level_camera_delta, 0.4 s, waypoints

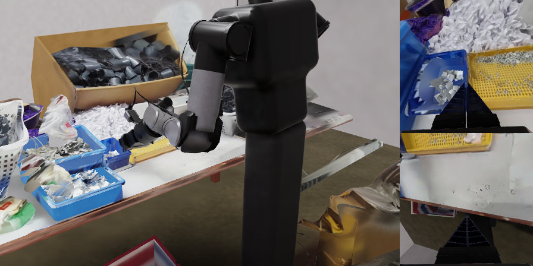R 24 716 1682, -19 97 -16, 69 25 67, 0. L -279 768 1685, -57 61 56, 77 14 63, 4. Camera 816, 0 38 92, 100 0 0

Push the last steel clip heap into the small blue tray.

R500500500500500500500 L500500501500500500520
